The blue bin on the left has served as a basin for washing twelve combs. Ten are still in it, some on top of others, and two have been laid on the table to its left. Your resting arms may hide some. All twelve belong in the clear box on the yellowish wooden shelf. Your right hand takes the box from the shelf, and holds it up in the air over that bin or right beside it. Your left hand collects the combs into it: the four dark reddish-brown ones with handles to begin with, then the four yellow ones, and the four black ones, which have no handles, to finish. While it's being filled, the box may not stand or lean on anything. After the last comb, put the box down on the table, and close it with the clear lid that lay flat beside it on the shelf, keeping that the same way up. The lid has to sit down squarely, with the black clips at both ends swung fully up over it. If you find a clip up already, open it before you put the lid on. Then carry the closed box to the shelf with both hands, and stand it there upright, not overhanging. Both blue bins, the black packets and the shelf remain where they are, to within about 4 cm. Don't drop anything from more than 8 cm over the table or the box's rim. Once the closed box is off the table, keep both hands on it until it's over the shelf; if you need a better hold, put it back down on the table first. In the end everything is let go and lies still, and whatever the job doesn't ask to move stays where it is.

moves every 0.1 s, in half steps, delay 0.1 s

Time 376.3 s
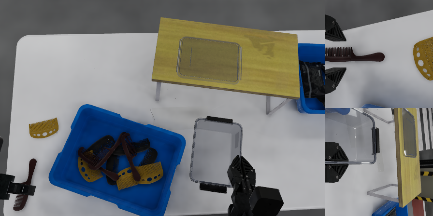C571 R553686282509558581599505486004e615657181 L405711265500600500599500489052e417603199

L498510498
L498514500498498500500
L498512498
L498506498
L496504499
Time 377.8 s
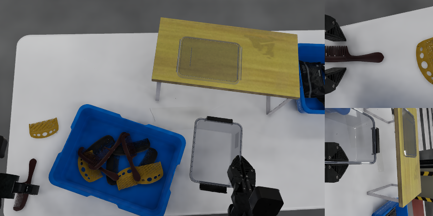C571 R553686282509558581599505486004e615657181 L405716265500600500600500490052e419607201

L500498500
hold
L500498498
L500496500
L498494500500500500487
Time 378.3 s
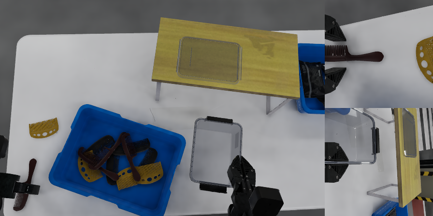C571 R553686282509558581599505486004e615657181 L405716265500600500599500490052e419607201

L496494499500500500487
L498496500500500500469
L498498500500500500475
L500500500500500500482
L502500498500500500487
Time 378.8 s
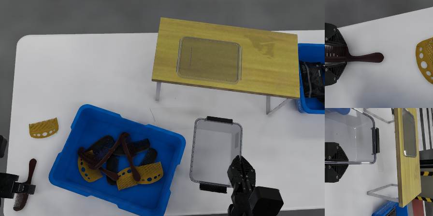C571 R553686282509558581599505486004e615657181 L405716265500600500599500490032e419606201

L500500498500500500487
L500500500500500500487
L498480500
L498458500
L497418506
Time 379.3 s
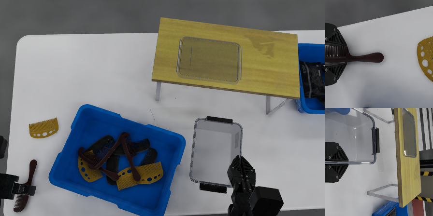C571 R553686282509558581599505486004e615657181 L405714264500600499599499490032e418605200

L498392508
L498426512
L502472511
L506498501
hold
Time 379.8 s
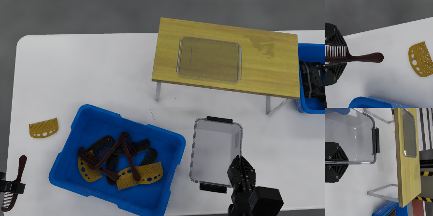C571 R553686282509558581599505486004e615657181 L405699265500600500599500490032e416598198

hold
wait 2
L522460502500504500490
L544420503498506500490
L560428516500508500490
L568458519502508500490
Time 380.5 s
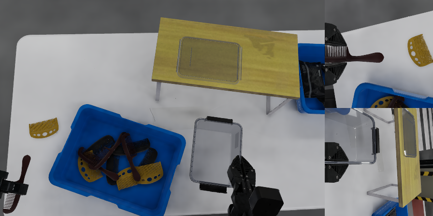C571 R553686282509558581599505486004e615657181 L411690265500600498599500488032e415596197

L575476515500508500490
L542484512
L544488515500504500490
L557486511498504502490
L571486514498506500490
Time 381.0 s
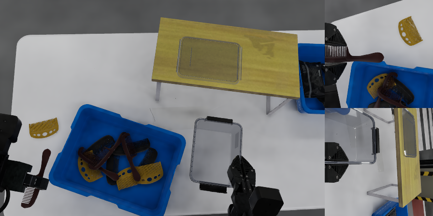C571 R553686282509558581599505486004e615657181 L426685267500600497598500483032e417597201

L539490510
L541492510500504500490
L557488511498506502490
L573488512498506502490
L539492508
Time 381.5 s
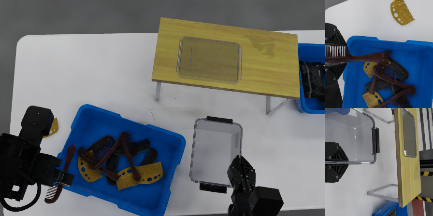C571 R553686282509558581599505486004e615657181 L441681270499600496598500478032e419597207

L539494508498504500490
L557488511498506500490
L575488515498506500490
L543494508
L544494506500504502490
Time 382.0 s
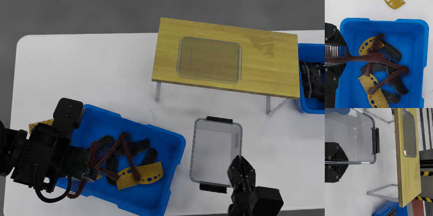C571 R553686282509558581599505486004e615657181 L454679272499600494597500474032e422597214

L557488509500506502490e513484529
L575486513498508500490e521484539
L543490508
L543492508500504502490
L557490509498504502490
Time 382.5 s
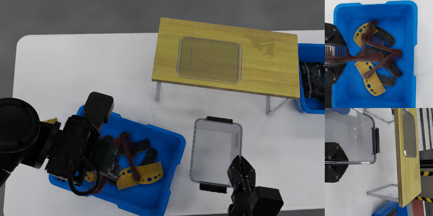C571 R553686282509558581599505486004e615657181 L467676274498600493596500471032e425595220

L575486511498508500490
L543492508
L543492508500504502490
L557490509498504502490e528474536
L573486510498506500490e538468546
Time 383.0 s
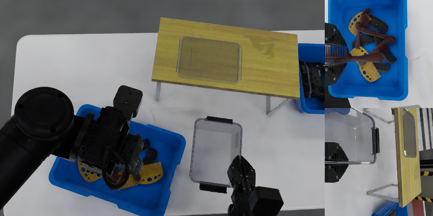C571 R553686282509558581599505486004e615657181 L481674276497600492594500467032e431594227

L539490510
L543494508500504502490
L559494509498504502490
L575492511498508502490
L541496510e533472529
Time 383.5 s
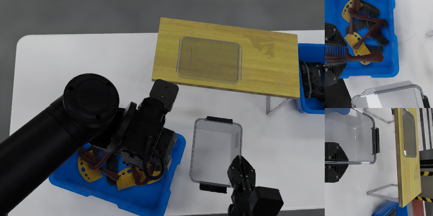C571 R553686282509558581599505486004e615657181 L496671278496599490593500462032e439590236

L543498508e535470527
L552498514500504502490
L573498510498508502490
L543500508
L543500508500502502490
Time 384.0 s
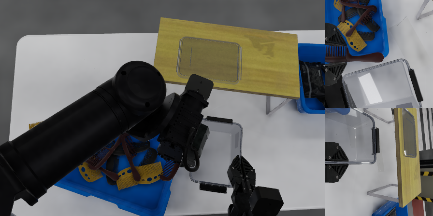C571 R553686282509558581599505486004e615657181 L511671280495599489591500458032e450586244

L557500513498502500490e554484527
L569500511498506500490e565482531
L539500512
L533502508
L535502509500502502490
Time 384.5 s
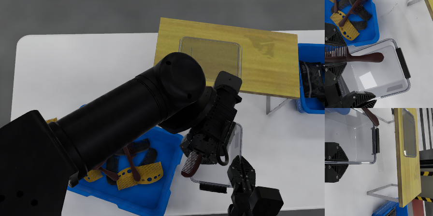C571 R553686282509558581599505486004e615657181 L523671282495599489590500455032e462584250

L536500505
L526502503
L520504504498502500490
L518504503
L516502503e522490504
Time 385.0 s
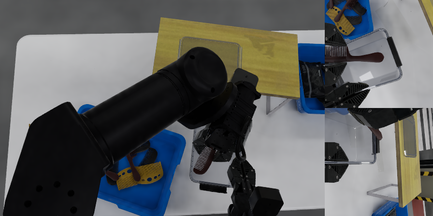C571 R553686282509558581599505486004e615657181 L530670284494599488589500454032e469584252

L516500501e520488504
L511500504
L513502505
L509500504
L504502501
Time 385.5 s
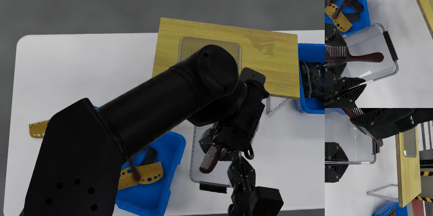C571 R553686282509558581599505486004e615657181 L534670284494599488588499453032e473583253

hold
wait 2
L502528502500498502490
L503554505500494502490
L502560500498494502490
L500552498498494500490
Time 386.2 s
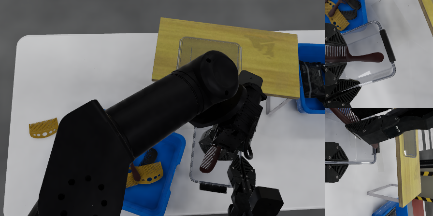C571 R553686282509558581599505486004e615657181 L534677285494599488589500455032e474586253

L502546500
L502546498
L502526500
L502508498
L502498502500500500514
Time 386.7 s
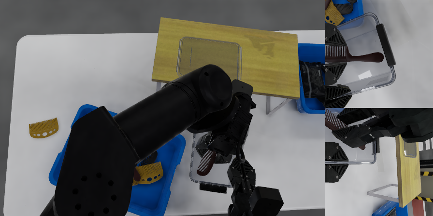C571 R553686282509558581599505486004e615657181 L534687285494599487590500457032e475592253

L502498500500500500509
L502500500500500500507e498508500
hold
hold
hold
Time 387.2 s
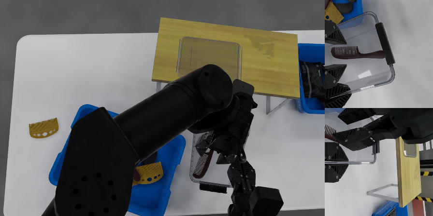C571 R553686282509558581599505486004e615657181 L535687285494599487590500457040e475592253

hold
L500478502
L500456500
L502444502
L498446502
L498468502
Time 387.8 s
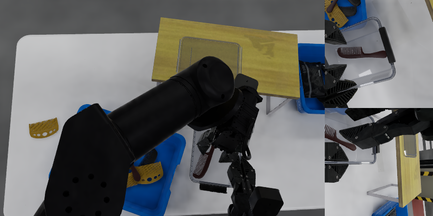C571 R553686282509558581599505486004e615657181 L535679285494599486591499457040e474589253

L498488502
hold
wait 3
L471500504502490500500
L441498509504480501500
L431498511504476501500
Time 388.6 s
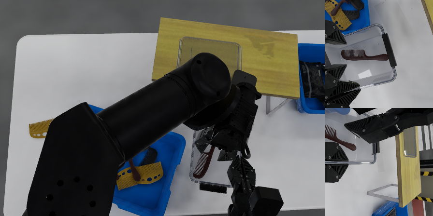C571 R553686282509558581599505486004e615657181 L531676285495599488592500462040e470586252

L436498506504478499505
L431498507504476499505
L433498507504478501505
L435502508504478501505
L433506507504476501500
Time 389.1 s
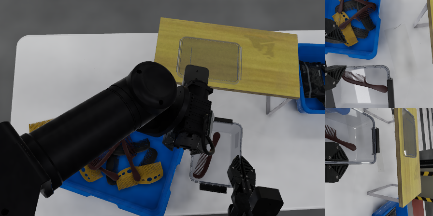C571 R553686282509558581599505486004e615657181 L513675288497599490598501482044e452586246

L433508507504478501500
L437516508504478499500e450520466
L437526508506476499500e452526464
L442530505504476499500
L451536503502478498500
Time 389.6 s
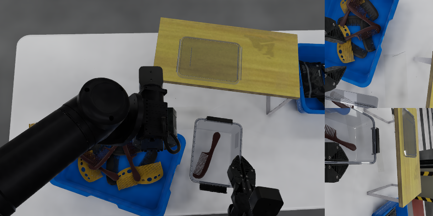C571 R553686282509558581599505486004e615657181 L496679290498600494600502503047e440588237

L448544506504476501500
L450546505504478501500
L455552501502478498500
L457556502502476498500
L459554500502478500500e486534479
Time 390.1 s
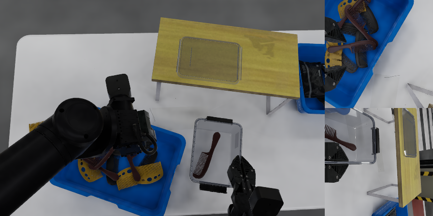C571 R553686282509558581599505486004e615657181 L484690292500600498597500523047e434593231

L476534497502486502500e491526486
L494530499500492500500
L500532500500494498500
L498534500500494500500
L498530498
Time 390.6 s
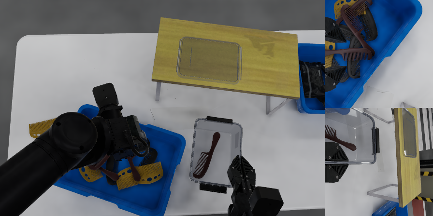C571 R553686282509558581599505486004e615657181 L479699292500600499594500534047e432598229

L502524498500496500500
L500520500
L498518500502498500500
L498518500502498500500
L501520496
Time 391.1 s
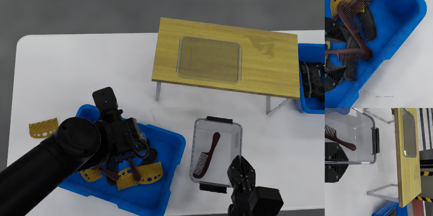C571 R553686282509558581599505486004e615657181 L479703293500600500593500536047e433599229

L500516498500496500500
L500510500
L502504498
L502502498
L502502498
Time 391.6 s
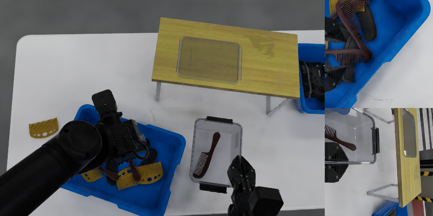C571 R553686282509558581599505486004e615657181 L479706292500600500593500537047e433600229

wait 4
L504512501
L506524499
L502530498
L498528498
L496522499
L496518499
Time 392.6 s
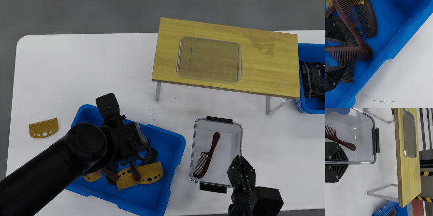C571 R553686282509558581599505486004e615657181 L480711292500600500593499537047e435602230

L496510499
L498504500
L498502502500502502471
L498502500498502502471
L496502499498500500477
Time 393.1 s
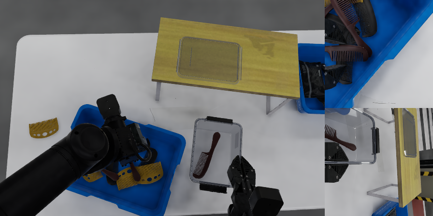C571 R553686282509558581599505486004e615657181 L480713292500600500593500537037e436603231

L498500500500500500487
L498500500500500500487
L498500500500500500487
L498476500
L498452500
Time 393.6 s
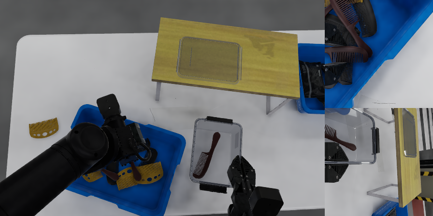C571 R553686282509558581599505486004e615657181 L480712292500600499593500537032e435603231

L501414504
L505390507
L506424511
L506470509e495502493
L502496500e499510496
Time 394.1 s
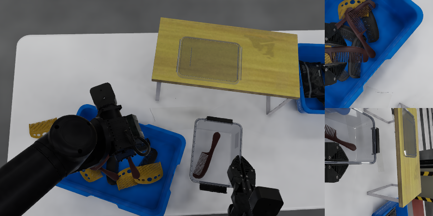C571 R553686282509558581599505486004e615657181 L480696292500600500593500537032e431597227

hold
hold
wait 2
L524462501498516500490
L549424501496532501490
L567402511496538499490
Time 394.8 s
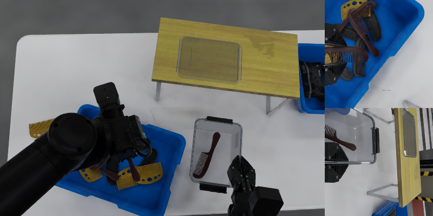C571 R553686282509558581599505486004e615657181 L482691290500600497595501530032e432597228

L565406511496536499490
L564430508498530500490
L564450506498526500490
L561462502498524502490
L564474504498524500490
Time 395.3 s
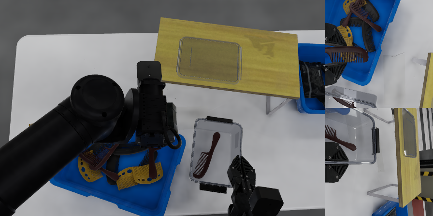C571 R553686282509558581599505486004e615657181 L499674291498600493600502501032e441591238

L571486504496526499490
L573492504496524499490
L571496504496524501490
L571498502496524501490e574484537
L571500502496524501490e577482533
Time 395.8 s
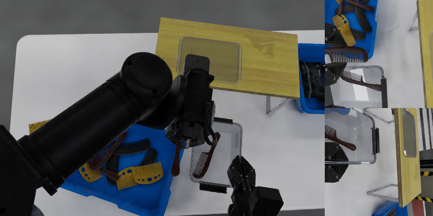C571 R553686282509558581599505486004e615657181 L519671291497599490597501476032e458589248

L567498503498524502490
L569500503498522500490
L571502502496522499490
L557526501496518501490e583512514
L545548501498514500490e572526508
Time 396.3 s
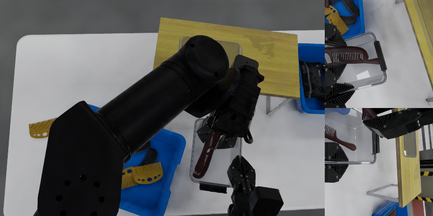C571 R553686282509558581599505486004e615657181 L534671291494599488591500458032e476589254

L516560499500506502490
L509558496
L504556499
L505556497
L505556497
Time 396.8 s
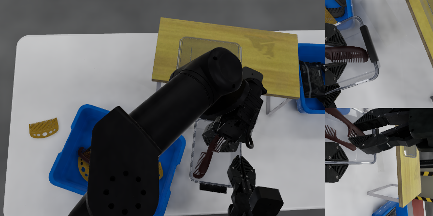C571 R553686282509558581599505486004e615657181 L538685292493599489589501454032e485595254

L505556495
L505534495
L503512496
L504500501498500500514
L504500499498500500509
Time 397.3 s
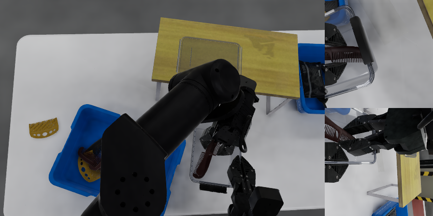C571 R553686282509558581599505486004e615657181 L538693291493599488589501455032e487600253

L502500500500500500506
hold
hold
hold
hold
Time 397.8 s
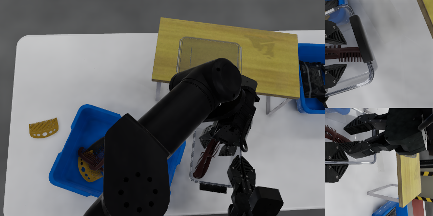C571 R553686282509558581599505486004e615657181 L538693291493599488589500454039e488600253

L500464498
L500426498
L499404506
L498404508
L497444506
L497482506
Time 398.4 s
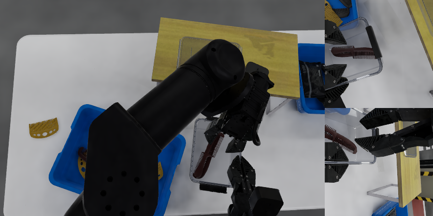C571 R553686282509558581599505486004e615657181 L539676291494599487589500455039e484592254

L496500499
hold
hold
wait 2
L469500500502502498500
L439500500
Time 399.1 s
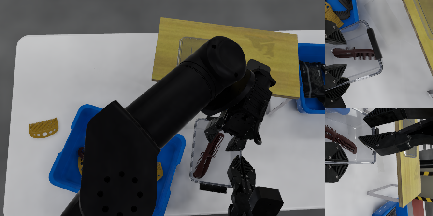C571 R553686282509558581599505486004e615657181 L537675291493599488589500454039e482590254

L427498500503502496500
L460498496
L460498496500504498505
L446498494500506498505
L427500498502504498500
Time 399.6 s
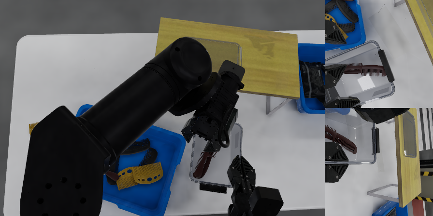C571 R553686282509558581599505486004e615657181 L523675291494599490588501452041e469590252

L458500496
L460502494501504496500e466490487
L446506494503504496500e454492483
L423504499504502499500
L458502496
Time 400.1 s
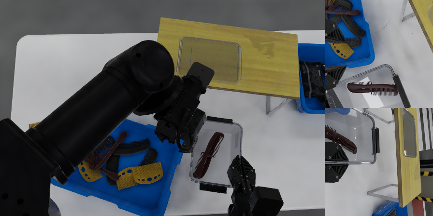C571 R553686282509558581599505486004e615657181 L507676291495600493586501450043e457589248

L460508494500504498505
L448516496500506498505
L431522497501504496500e458506476
L462514495e472492484
L460514496
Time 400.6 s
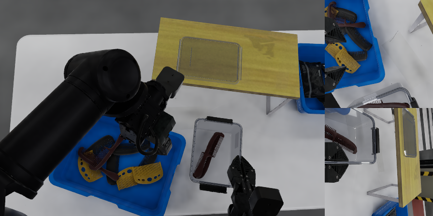C571 R553686282509558581599505486004e615657181 L493679290497600494585499447048e448592243

L447524498502504498500
L434532495502504498500
L467520494e475496483
L469520494501502496500e477486483
L445526500504504499500
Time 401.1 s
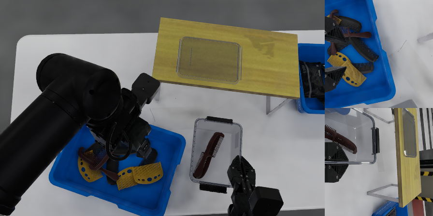C571 R553686282509558581599505486004e615657181 L482685290498600496584499445048e441593238

L430532494
L465522491
L467528494500504498500
L454538497502506498500e479492480
L443542489e478492477
